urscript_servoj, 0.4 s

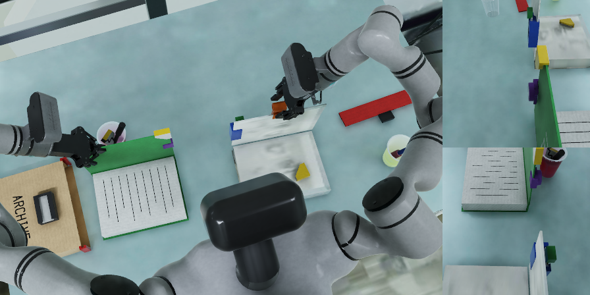R joints 38 71 -84 -96 -90 -102 135, 335 -194 229, 13 41 -90, 99 -11 9, 39. L joints -46 -76 83 45 89 105 -85, 377 218 199, -1 -65 -76, -99 9 -6, 3. Camera -68 83 1194, 34 -12 -93, -32 -95 0
servoj([0.6651, 1.2324, -1.4707, -1.6842, -1.5692, -1.7859, 2.3517]) # right
rq_move(100) # right
servoj([-0.7979, -1.3257, 1.4521, 0.7824, 1.5589, 1.8385, -1.4921]) # left
rq_move(243) # left

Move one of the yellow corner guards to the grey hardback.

servoj([0.6841, 1.1793, -1.4232, -1.6634, -1.5097, -1.8326, 2.3542]) # right
rq_move(98) # right
rq_move(255) # left
